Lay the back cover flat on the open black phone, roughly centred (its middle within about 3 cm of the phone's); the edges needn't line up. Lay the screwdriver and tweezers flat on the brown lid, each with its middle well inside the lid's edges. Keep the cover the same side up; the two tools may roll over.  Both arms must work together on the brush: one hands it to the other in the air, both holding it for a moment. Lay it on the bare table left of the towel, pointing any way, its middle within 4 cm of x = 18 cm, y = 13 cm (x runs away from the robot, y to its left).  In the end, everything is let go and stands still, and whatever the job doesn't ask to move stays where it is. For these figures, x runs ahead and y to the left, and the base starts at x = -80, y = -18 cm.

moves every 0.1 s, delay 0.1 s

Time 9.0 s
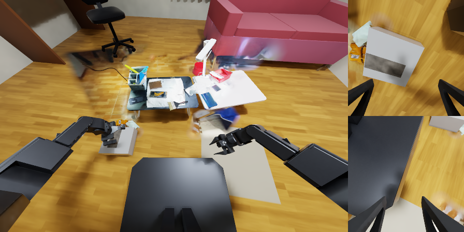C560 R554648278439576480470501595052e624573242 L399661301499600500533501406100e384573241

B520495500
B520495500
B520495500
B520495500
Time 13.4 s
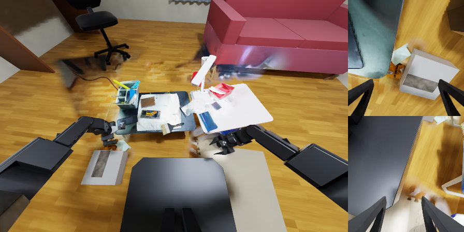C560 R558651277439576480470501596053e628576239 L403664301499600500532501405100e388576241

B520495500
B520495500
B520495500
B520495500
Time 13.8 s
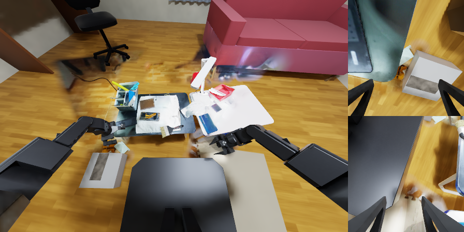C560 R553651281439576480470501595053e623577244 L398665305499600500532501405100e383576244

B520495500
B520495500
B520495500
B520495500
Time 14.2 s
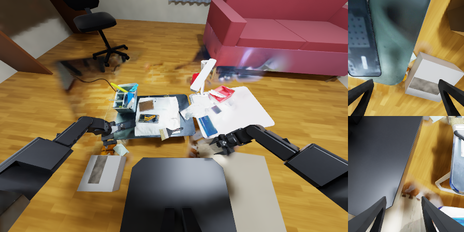C561 R556649278439576480470501596053e626574241 L401662303499600500532501405100e386573242

B520495500
B520496500
B520496500
B520496500
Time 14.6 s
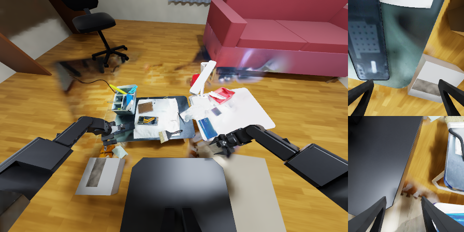C560 R557652280439576480469501595053e627577244 L401665303499600500533501406100e387577243

B520495500
B520495500
B520495500
B520495500
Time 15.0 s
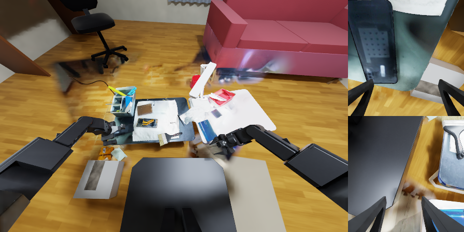C560 R560644282439576480470501596053e629570244 L404658306499600500532501405100e390569246

B520495500
B520495500
B520495500
B520495500
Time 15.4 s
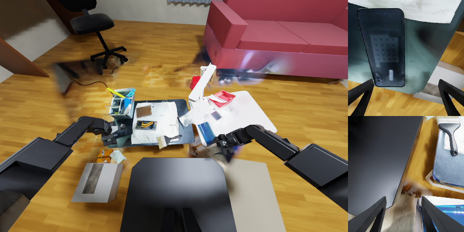C561 R557650278439576480469501595053e627575241 L401663301499600500533501406100e387575240

B520495500
B520495500
B520496500
B520496500
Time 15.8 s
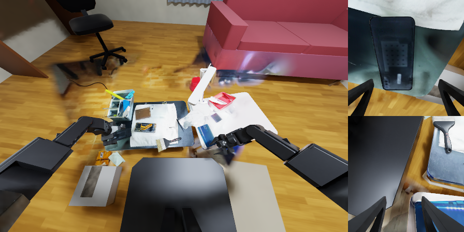C560 R556647279438576481471501596053e625573241 L401661305499600500532501405100e386572244

B515497500
B510497500
B505498500
hold
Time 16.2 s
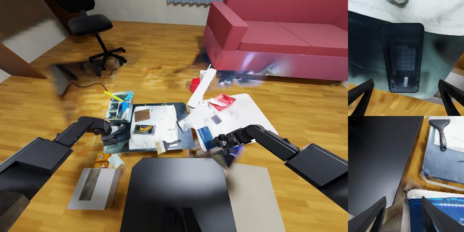C560 R556648278439576480470501595053e626573241 L401661301499600500533501406100e387573240

hold
hold
L501506501
L501511503
L499517504
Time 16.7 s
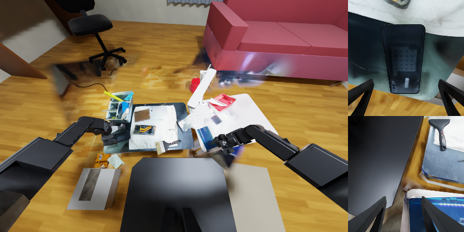C560 R556648278439576480470501595053e626573241 L400662301499600501533501406100e387573241

L503520505499499499500
L504520503
L500518501
L500514499
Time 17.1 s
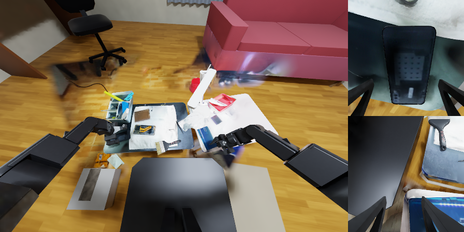C560 R556648278439576480470501595053e626573241 L400669304500600501534501406100e390575245

L501512499
L502509499
L502506500
L502505500
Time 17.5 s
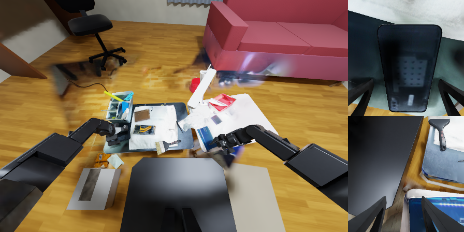C560 R556648278439576480470501595053e626573241 L400672303500600500534500406100e391576247

L501504500
L502503501
L502502501
L502502501
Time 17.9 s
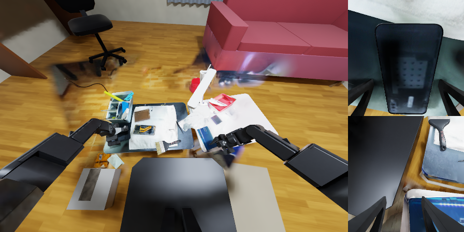C560 R556648278439576480470501595053e626573241 L400673303500600500534500406100e391576247

L502502500
L502502500
L502501501
L502501500499500500460
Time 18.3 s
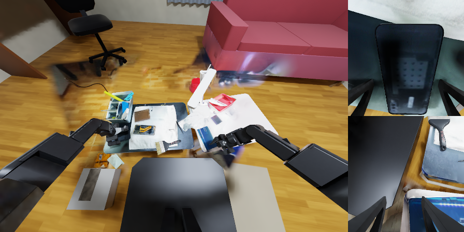C560 R556648278439576480470501595053e626573241 L400673303500600500534500406100e391576248

L502501500500500500460
L501501500500500500460
L500501498499500500460
L500501498500500500460
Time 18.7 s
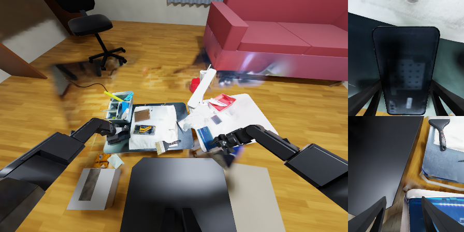C560 R556648278439576480470501595053e626573241 L400673304500600500534500406072e392576248

L500501498500500500460
L500495498
L500489498
L499479500
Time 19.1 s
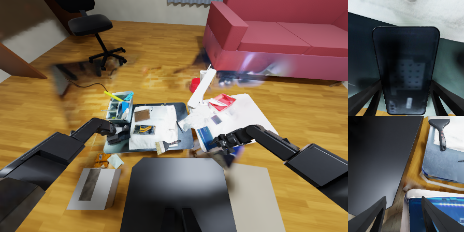C560 R556648278439576480470501595053e626573241 L401672304499600500534500406072e392576248

L498474499
L492482497
L493492498
L496498496
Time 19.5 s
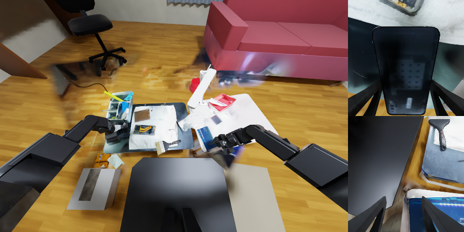C560 R556648278439576480470501595053e626573241 L402666305500600501534501406072e390575245

L496499496
L495499496
L495499498
L498499499
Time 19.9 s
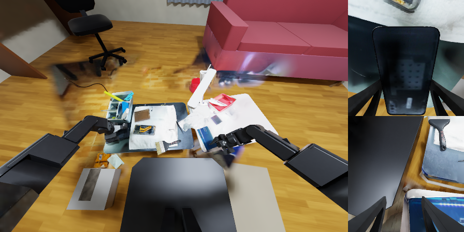C560 R556648278439576480470501595053e626573241 L401665304500600500534500406072e389575245

hold
hold
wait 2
L506495502500501500490
L512489504500503500490
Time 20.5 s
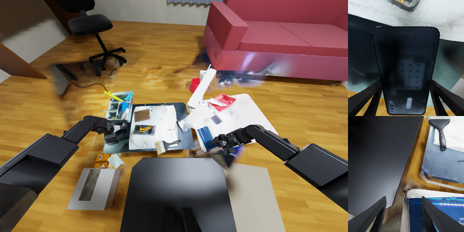C560 R556648278439576480470501595053e626573241 L401665304500600500534500406072e389575244

L525490510501507499490
L534494514501509499490
L529498513501507499490
L537499517502509498490
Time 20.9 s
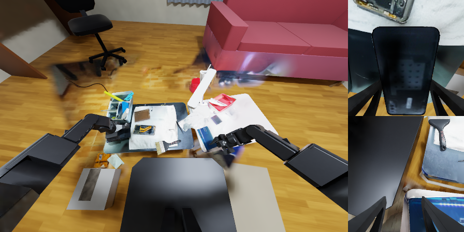C560 R556648278439576480470501595053e626573241 L407663304499600498527499404072e390575245

L537497520502511500490
L541496523502511499490
L545497523502511498490
L543497522502511499490
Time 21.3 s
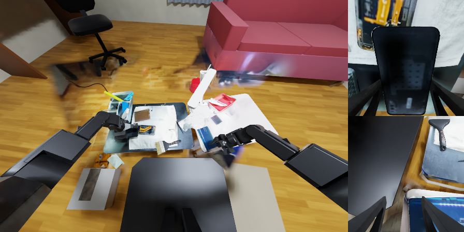C560 R556648278439576480470501595053e626573241 L419663308500600498515498401072e395579250

L541496521502511500490
L542497521502511500490
L543498521502512499490
L537498519502510499490
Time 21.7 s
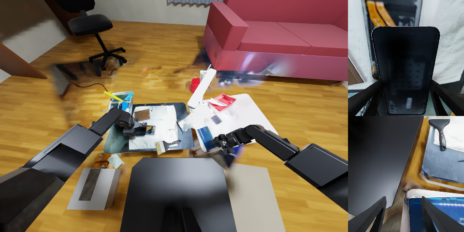C560 R556648278439576480470501595053e626573241 L433663313499600499501499400072e401581257

L530505517501506500490
L523513514
L516515510
L510513507
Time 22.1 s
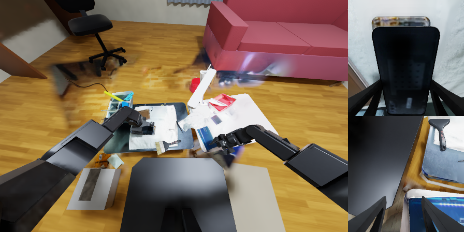C560 R556648278439576480470501595053e626573241 L444667316500600499494499400072e408583263

L502506507
L502500507
L505496509
L505496510
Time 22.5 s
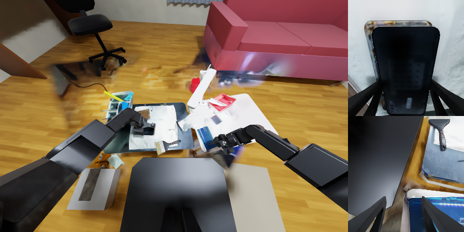C560 R556648278439576480470501595053e626573241 L444670316500600498494498400072e410584264

L505496510
L505496510
L504499507
L502503502
L500504499
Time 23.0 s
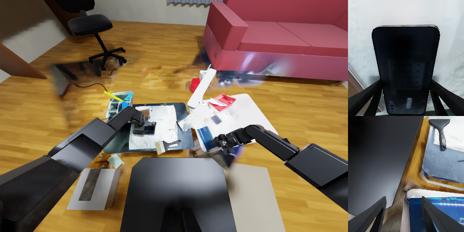C560 R556648278439576480470501595053e626573241 L445669318500600500493500400072e410583266

L500503500
L500501501500500500517
L501500501500500500517
L500500501501500500516
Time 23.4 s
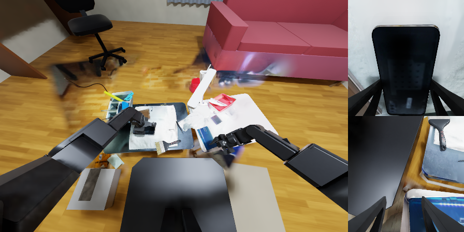C560 R556648278439576480470501595053e626573241 L445670318500600499493499400078e411583266

hold
hold
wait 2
L502489500
L504479499
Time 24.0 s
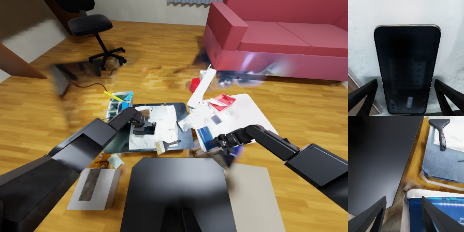C560 R556648278439576480470501595053e626573241 L444669318497600499493499400088e411584265

L521479502501498498460
L532486500501497498460
L538496493499497497460
L543501490499497496474
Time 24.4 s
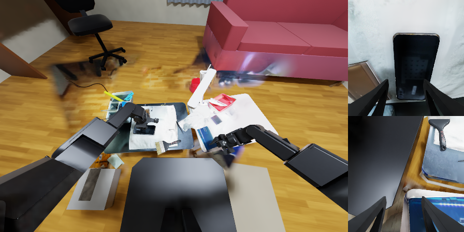C560 R556648278439576480470501595053e626573241 L451661321497600501496501400045e413586265

L539502493499495497490
L541502493499494497500
L529503493499496497500
L529504491498497498500e515508497
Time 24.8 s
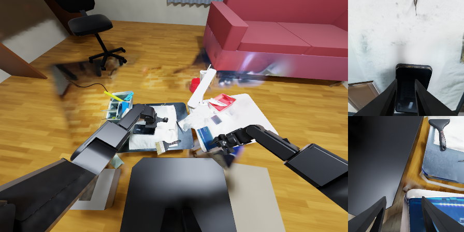C560 R556648278439576480470501595053e626573241 L466661320498600502501502400027e423591264

L530503493499495499500
L539504493499496499500
L532504491498498498500
L526507489497498498500
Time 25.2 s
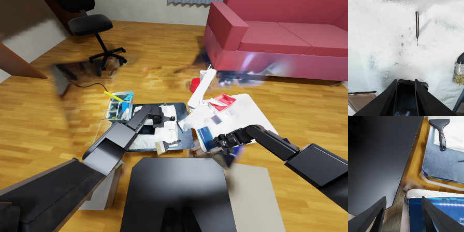C560 R556648278439576480470501595053e626573241 L478659321499600503507503400027e430594265

L520510490497496500500
L521510490497496500500
L524508490498497499500
L516508490
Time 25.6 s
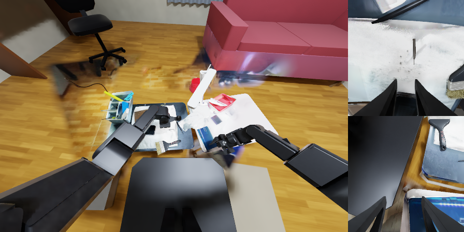C560 R556648278439576480470501595053e626573241 L488660321500600503512503401027e437596265

L507512489
L504515490
L503515490
L504513492
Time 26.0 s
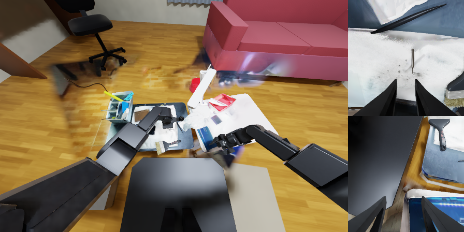C560 R556648278439576480470501595053e626573241 L490662321500600503513503401027e439596265

L504512493
L504511494
L503509495
L502506495
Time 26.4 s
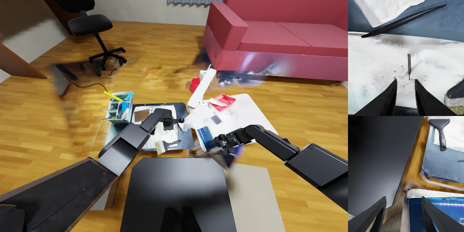C560 R556648278439576480470501595053e626573241 L491666319500600501513501401027e441596266

L501504496
L501503496
L501503497
L501503497
L501502497
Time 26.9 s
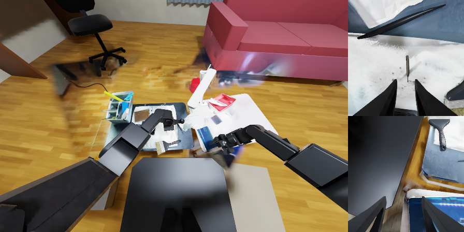C560 R556648278439576480470501595053e626573241 L491667319500600501513501401027e441596266

L500501498
hold
L506501500500498500495
L511502500500498500495
L514506499500499499500
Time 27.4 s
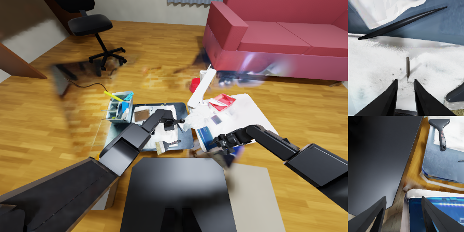C560 R556648278439576480470501595053e626573241 L492667319500600501514501401024e442596266

L510509499500498499500
L502511497
L500510498
L499506499
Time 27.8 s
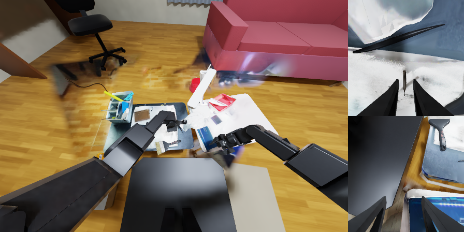C560 R556648278439576480470501595053e626573241 L496671318501600501516501401022e445597266

L499503501
L500501503
L500500503
L499500502
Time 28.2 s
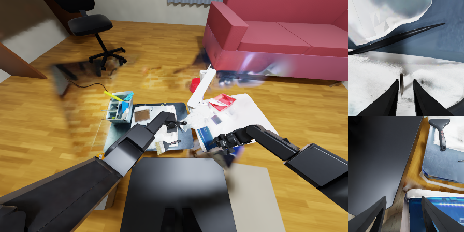C560 R556648278439576480470501595053e626573241 L496672317501600500516500401022e446597266

L499500502
L499500502500500501493
L499500502500500501493
L499500501500500501495
hold
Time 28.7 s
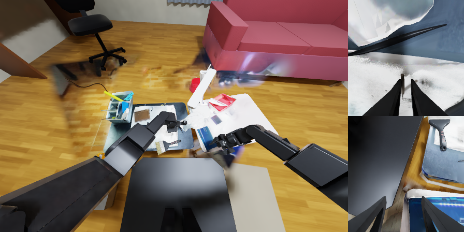C560 R556648278439576480470501595053e626573241 L496672318500600500516500401015e446597267

hold
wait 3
L499500501500500500490
L499500501500500500490
hold
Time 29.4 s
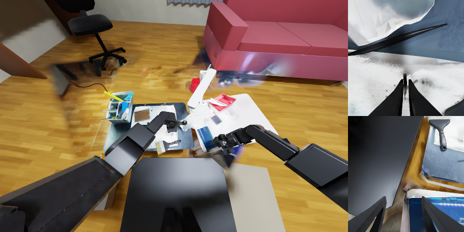C560 R556648278439576480470501595053e626573241 L496672318500600500516500401006e446597267

hold
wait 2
L500494500500500500506
L500488500
L503479501
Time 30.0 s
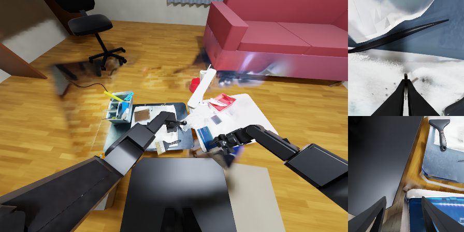C560 R556648278439576480470501595053e626573241 L495672318498600500515500401005e446597267

L504474501
L502483501501500497500
L500496496
L497503493
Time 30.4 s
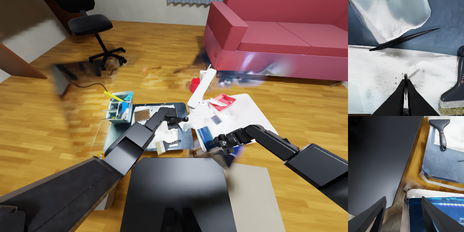C560 R556648278439576480470501595053e626573241 L497663320499600502514502401005e445597266

L497504493
L498504493
L498504493
L498503495
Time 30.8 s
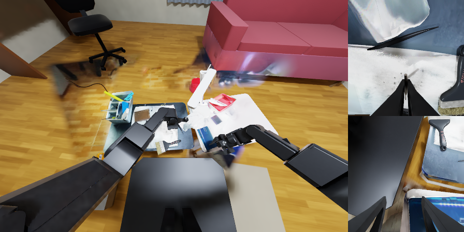C560 R556648278439576480470501595053e626573241 L497664319499600501515501401005e445597266

hold
hold
hold
hold
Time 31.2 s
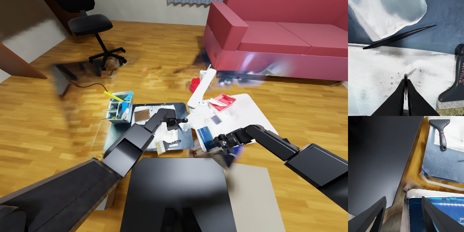C560 R556648278439576480470501595053e626573241 L496664318500600500515500401005e444597265

hold
L492498504
L483496508501501500500
L471496516503504501500
L465496520504506502500
L471494521504504503500
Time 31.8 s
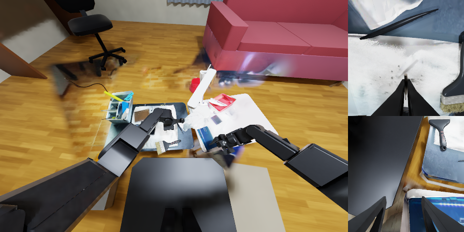C560 R556648278439576480470501595053e626573241 L488665319502600500510500401005e439596266

L473493523504505502500
L473496522504507501500
L462497523504507503500
L458497524504506504500
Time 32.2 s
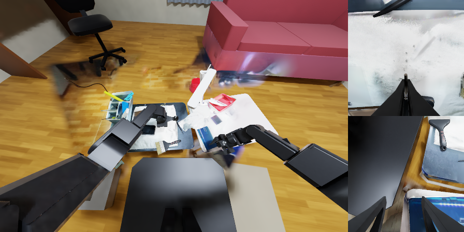C560 R556648278439576480470501595053e626573241 L478663326503600505502505400005e431591270

L460496523504506504500
L463496522504507503500
L462496523504507503500
L460496523504506503500
